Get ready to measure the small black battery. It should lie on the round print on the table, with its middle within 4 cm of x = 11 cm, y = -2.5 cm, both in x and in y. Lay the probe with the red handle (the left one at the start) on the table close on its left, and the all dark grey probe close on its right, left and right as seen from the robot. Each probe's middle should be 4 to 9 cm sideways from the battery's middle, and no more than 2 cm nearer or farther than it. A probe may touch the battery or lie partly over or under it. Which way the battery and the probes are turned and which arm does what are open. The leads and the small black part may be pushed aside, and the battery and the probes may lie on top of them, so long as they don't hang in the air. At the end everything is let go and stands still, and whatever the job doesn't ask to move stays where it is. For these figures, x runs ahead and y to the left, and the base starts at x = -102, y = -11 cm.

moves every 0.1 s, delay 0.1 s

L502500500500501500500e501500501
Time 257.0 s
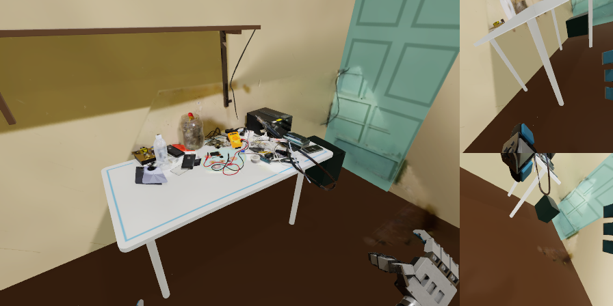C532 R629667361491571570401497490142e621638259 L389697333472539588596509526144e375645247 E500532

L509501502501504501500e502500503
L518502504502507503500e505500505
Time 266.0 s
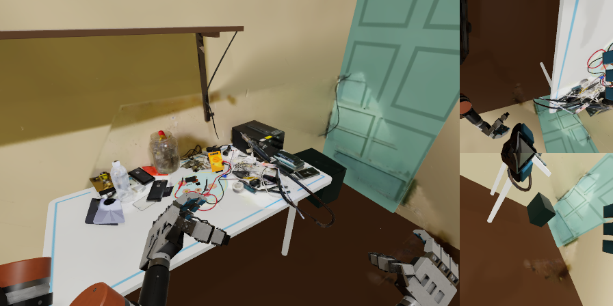C532 R629667361491571570401497490142e621638259 L487620349572568513449540576145e406615291 E500532

B519491501
B519491500
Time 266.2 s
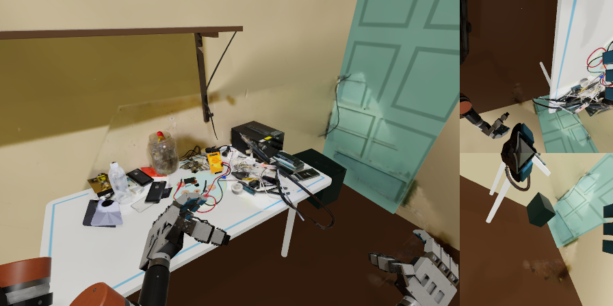C532 R629667361491571570401497490142e621638259 L487620349572568513449540576145e406615291 E500532

B519490500
B519490500
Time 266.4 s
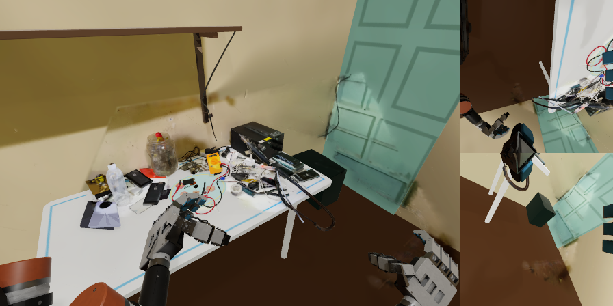C532 R629667361491571570401497490142e621638259 L487620349572568513449540576145e406615291 E500532

B519490500
B519491500
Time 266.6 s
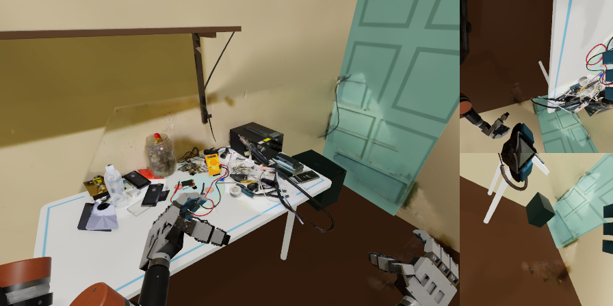C532 R629667361491571570401497490142e621638259 L487620349572568513449540576145e406615291 E500532

B519491501
B519491500
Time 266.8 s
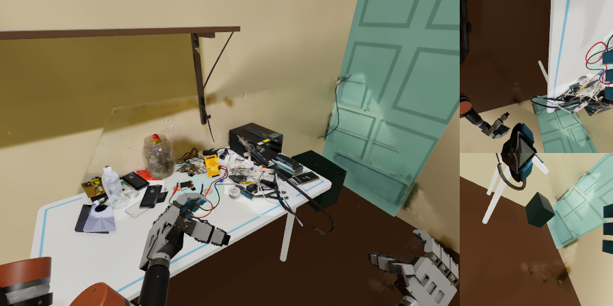C532 R629667361491571570401497490142e621638259 L487620349572568513449540576145e406615291 E500532

B519491500
B519491501
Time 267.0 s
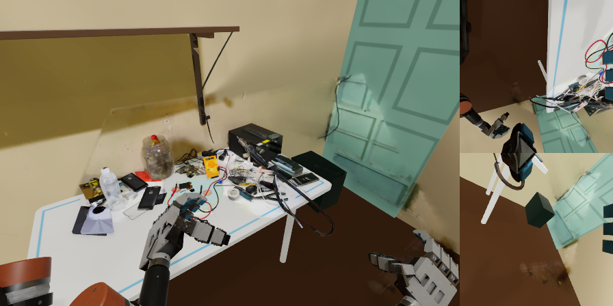C532 R629667361491571570401497490142e621638259 L487620349572568513449540576145e406615291 E500532

B519491500
B519491500
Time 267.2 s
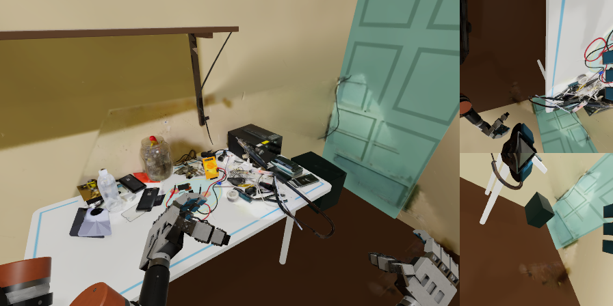C532 R629667361491571570401497490142e621638259 L487620349572568513449540576145e406615291 E500532

B519491501
B519491501
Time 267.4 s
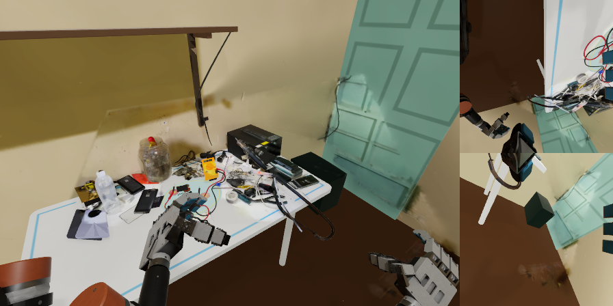C532 R629667361491571570401497490142e621638259 L487620349572568513449540576145e406615291 E500532

B519490500
B520490500
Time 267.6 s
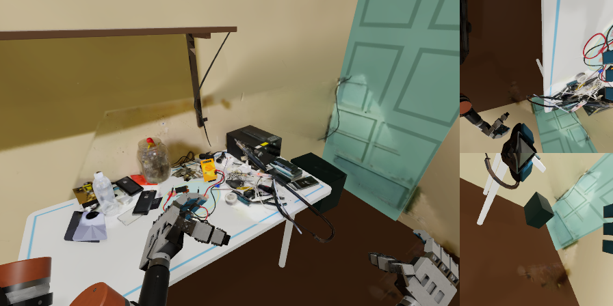C532 R629667361491571570401497490142e621638259 L487620349572568513449540576145e406615291 E500532

B520490501
B520491500
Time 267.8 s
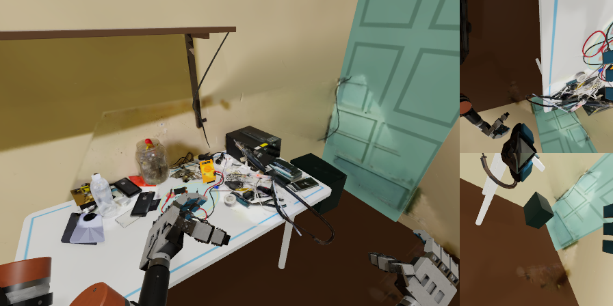C532 R629667361491571570401497490142e621638259 L487620349572568513449540576145e406615291 E500532

B519491500
B519491500
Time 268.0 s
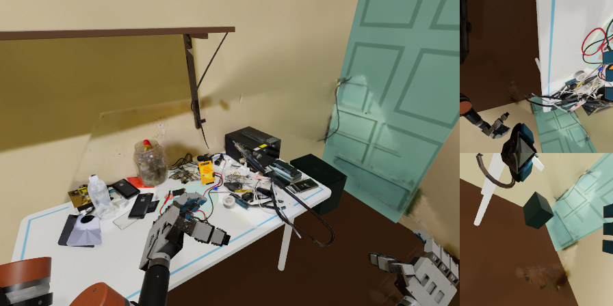C532 R629667361491571570401497490142e621638259 L487620349572568513449540576145e406615291 E500532

B519491501
B519491501
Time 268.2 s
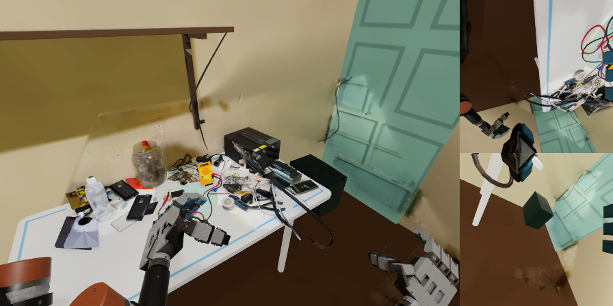C532 R629667361491571570401497490142e621638259 L487620349572568513449540576145e406615291 E500532

B519491500
B519491500
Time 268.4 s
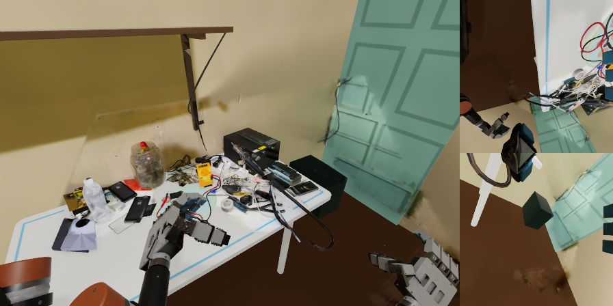C532 R629667361491571570401497490142e621638259 L487620349572568513449540576145e406615291 E500532

B519491501
B519490501
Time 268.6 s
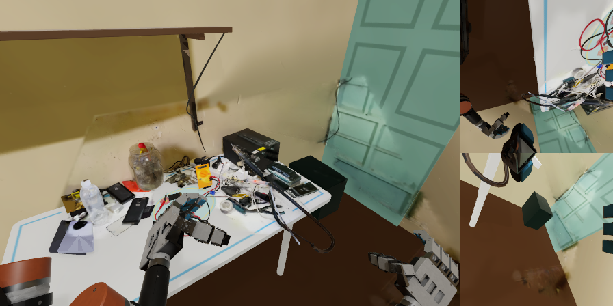C532 R629667361491571570401497490142e621638259 L487620348572568513449540576145e406615291 E500532

B519490501
B519490500
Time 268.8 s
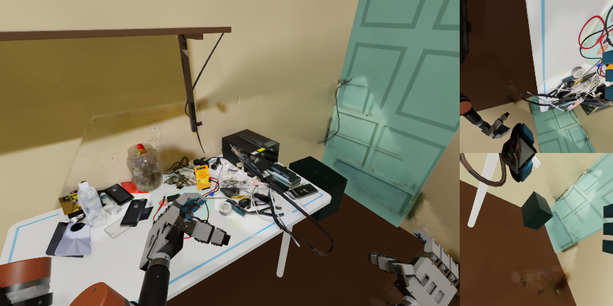C532 R629667361491571570401497490142e621638259 L487620349572568513449540576145e406615291 E500532

B519491500
B519491500
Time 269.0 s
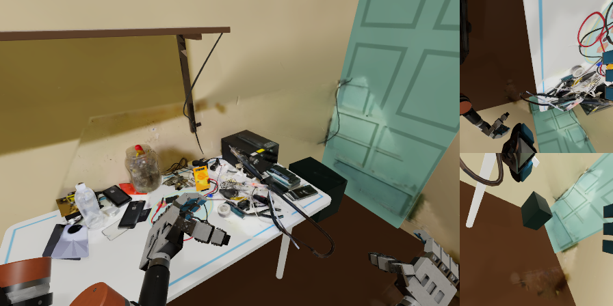C532 R629667361491571570401497490142e621638259 L487620348572568513449540576145e406615291 E500532

B519491500
B519491500
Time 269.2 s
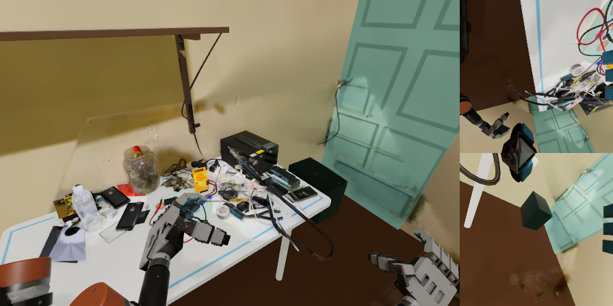C532 R629667361491571570401497490142e621638259 L487620349572568513449540576145e406615291 E500532

B519491501
B519491501
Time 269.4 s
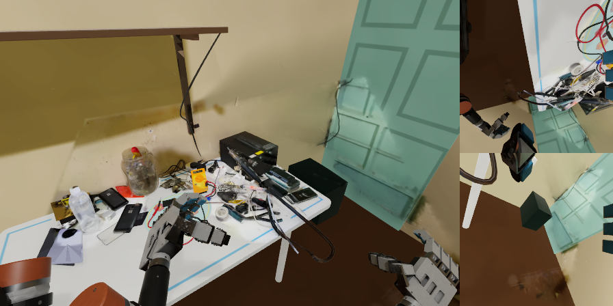C532 R629667361491571570401497490142e621638259 L487620349572568513449540576145e406615291 E500532

B519491500
B519491500
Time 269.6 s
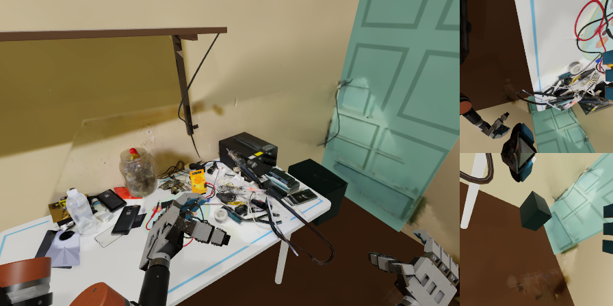C532 R629667361491571570401497490142e621638259 L487620349572568513449540576145e406615291 E500532

B519490500
B519490500
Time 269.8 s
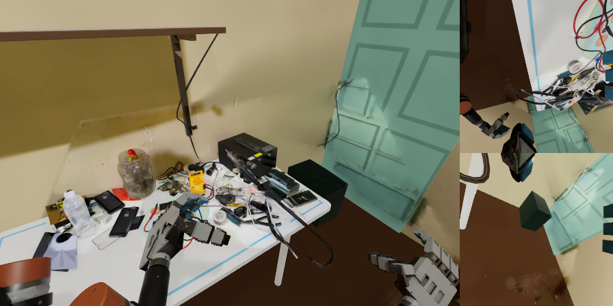C532 R629667361491571570401497490142e621638259 L487620349572568513449540576145e406615291 E500532

B519490501
B519491501
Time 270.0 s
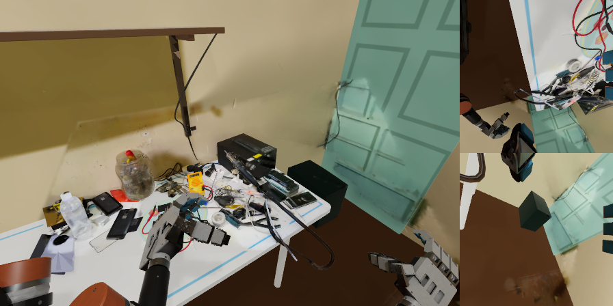C532 R629667361491571570401497490142e621638259 L487620348572568513449540576145e406615291 E500532

B519491501
B519491500
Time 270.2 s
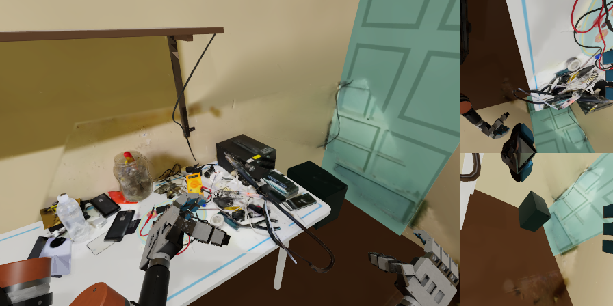C532 R629667361491571570401497490142e621638259 L487620349572568513449540576145e406615291 E500532

B519491500
B520491500
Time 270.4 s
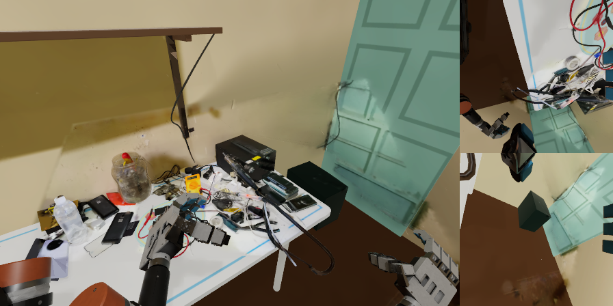C532 R629667361491571570401497490142e621638259 L487620348572568513449540576145e406615291 E500532

B520491500
B520491501
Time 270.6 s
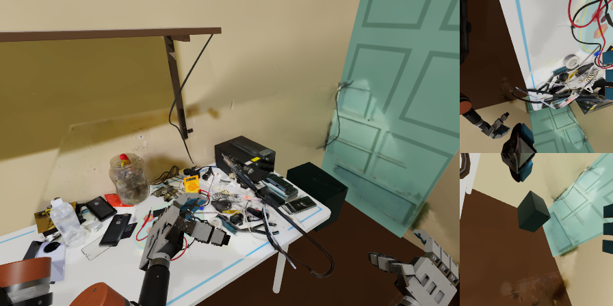C532 R629667361491571570401497490142e621638259 L487620349572568513449540576145e406615291 E500532

B519491501
B519490500
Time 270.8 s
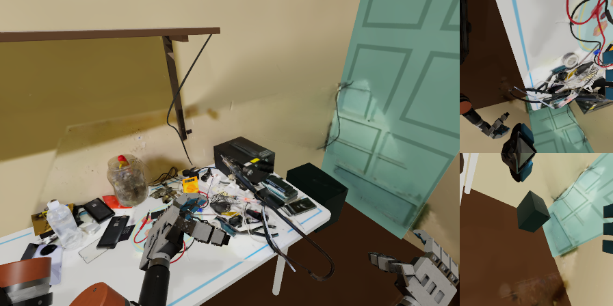C532 R629667361491571570401497490142e621638259 L487620348572568513449540576145e406615291 E500532

B519490500
B519490500
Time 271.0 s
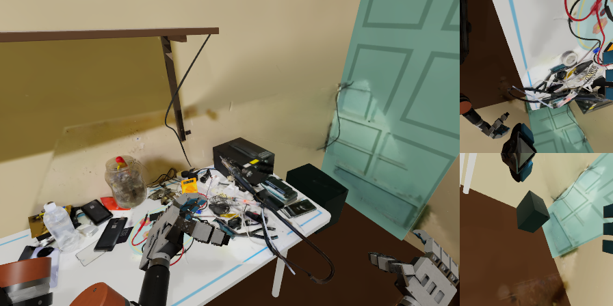C532 R629667361491571570401497490142e621638259 L487620348572568513449540576145e406615292 E500532

B519491501
B515493501
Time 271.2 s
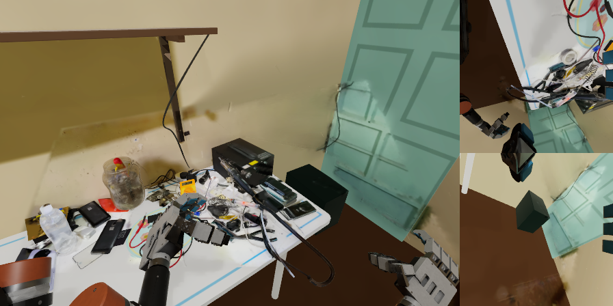C532 R629667361491571570401497490142e621638259 L487620348572568513449540576145e406615291 E500532

B510495500
B506497500
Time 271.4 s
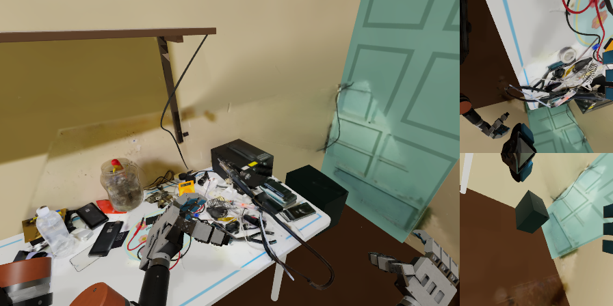C532 R629667361491571570401497490142e621638259 L487620348572568513449540576145e406615291 E500532

hold
hold
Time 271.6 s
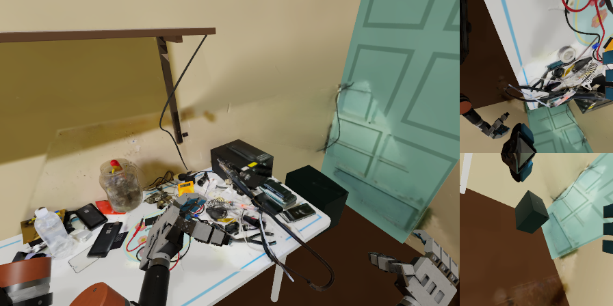C532 R629667361491571570401497490142e621638259 L487620348572568513449540576145e406615291 E500532

hold
L500503503500501502500e498499502
L497513510500504509500e492495507
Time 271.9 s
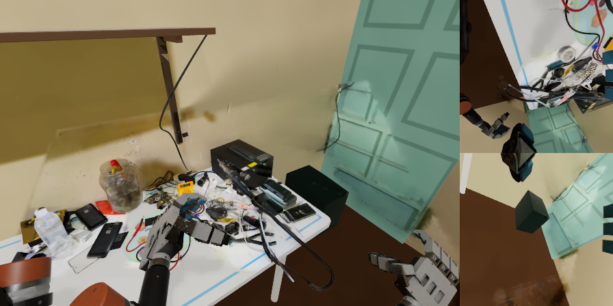C532 R629667361491571570401497490142e621638259 L487620349572568512449540576145e406615292 E500532

L492525519499507517500e483491513
L484533529498509523500e476485518
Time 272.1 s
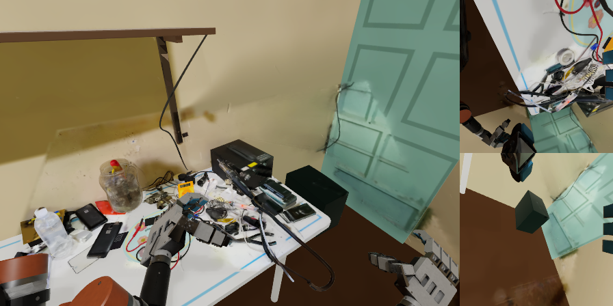C532 R629667361491571570401497490142e621638259 L486624351566575509449535578145e404614294 E500532

L473536537497510527500e469480521
L461535543496510528500e465475522
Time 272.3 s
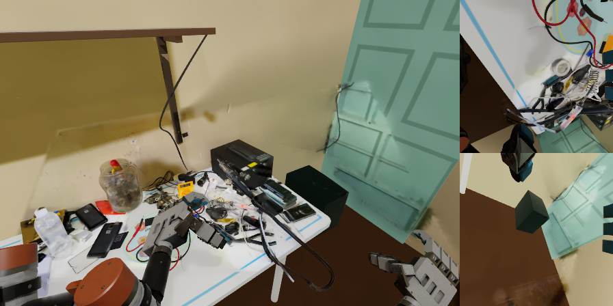C532 R629667361491571570401497490142e621638259 L482632358550586503449527582144e398610298 E500532

L452529546495509525500e462471521
L446519546494508522500e461468518
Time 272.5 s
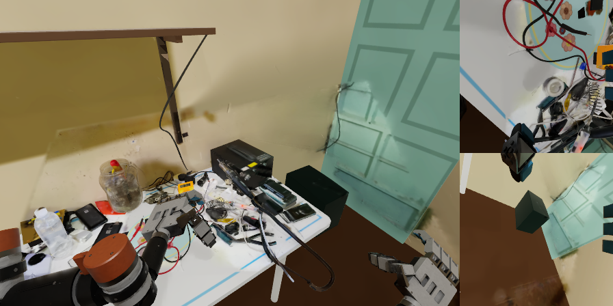C532 R629667361491571570401497490142e621638259 L474640367531595496451520585144e391605302 E500532

L444507545495507518500e463468514
L447497541496505513500e466470510
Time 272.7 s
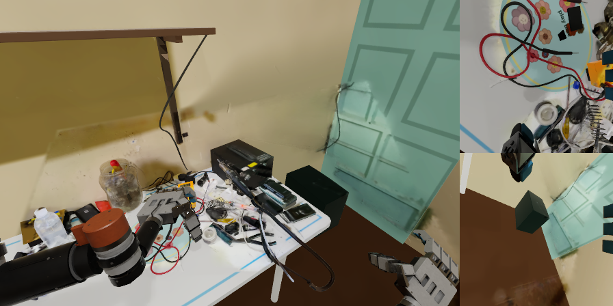C532 R629667361491571570401497490142e621638259 L462644376515598490454516587144e383598306 E500532

L454491533498503509500e472474506
L465489525499502506500e479479503
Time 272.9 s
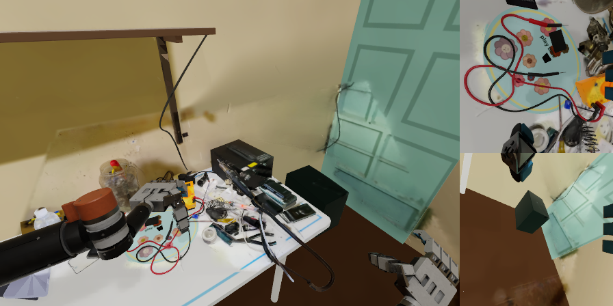C532 R629667361491571570401497490142e621638259 L452643384506599487456514589144e376592308 E500532

L479492515499501503500e487487501
L492496506e495495500
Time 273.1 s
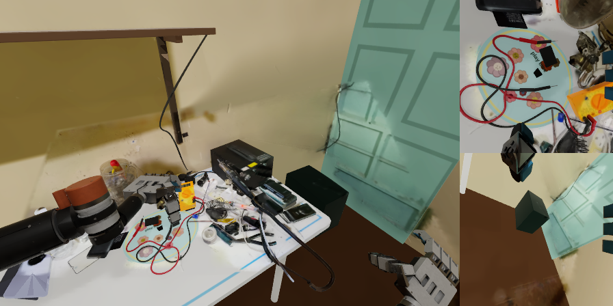C532 R629667361491571570401497490142e621638259 L445641389502599486456513589144e372588308 E500532

L498499501
hold
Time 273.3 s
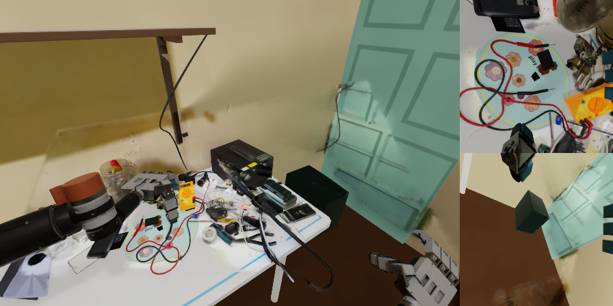C532 R629667361491571570401497490142e621638259 L444641390502599486456513589144e372587308 E500532

hold
hold
L502501495500501500460
